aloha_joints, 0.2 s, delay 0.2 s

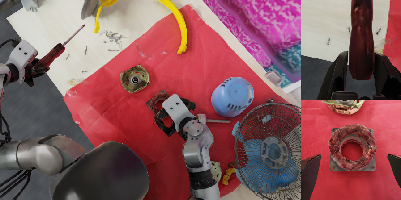R joints -63 -19 42 0 12 53 50, 276 76 72, 6 69 -72, 100 -8 0, 81. L joints 50 46 70 -12 -43 46 -51, 82 416 112, 64 4 -77, 9 -100 3, 29. Camera 123 -13 949, 15 16 -98, 74 -67 0
[0.877, 0.810, 1.222, -0.204, -0.759, 0.797, -0.893, 0.36, -1.108, -0.331, 0.734, 0.003, 0.214, 0.916, 0.866, 0.99]

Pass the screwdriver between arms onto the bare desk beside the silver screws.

[0.481, 0.753, 0.947, -0.219, -0.674, 0.963, -0.255, 0.00, -1.094, -0.325, 0.742, -0.002, 0.215, 0.925, 0.861, 1.00]
